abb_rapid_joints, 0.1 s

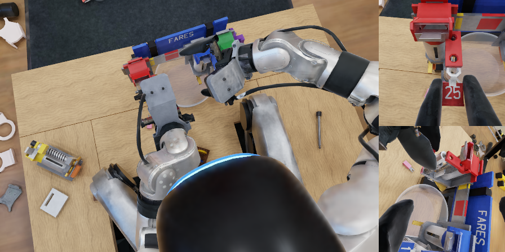R joints -65 -68 52 0 18 -9 36, 328 -70 407, 35 70 -62, 77 16 62, 85. L joints -39 4 -18 -23 -54 66 69, 316 18 348, 78 -3 -62, -5 -100 -1, 22. Camera 118 34 942, 21 -9 -97, -38 -92 0
T_ROB_R: MoveAbsJ [-65.2,-67.5,52.1,0.2,18.2,-8.8,36.2], vmax, fine, tool0;
T_ROB_R: g_MoveTo 84.7;
T_ROB_L: MoveAbsJ [-38.7,4.5,-18.0,-22.8,-54.0,66.1,69.0], vmax, fine, tool0;
T_ROB_L: g_MoveTo 21.6;

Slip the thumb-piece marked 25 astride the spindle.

T_ROB_R: g_MoveTo 84.6;
T_ROB_L: MoveAbsJ [-39.9,4.7,-17.9,-21.1,-53.7,65.4,68.2], vmax, fine, tool0;
T_ROB_L: g_MoveTo 0.0;
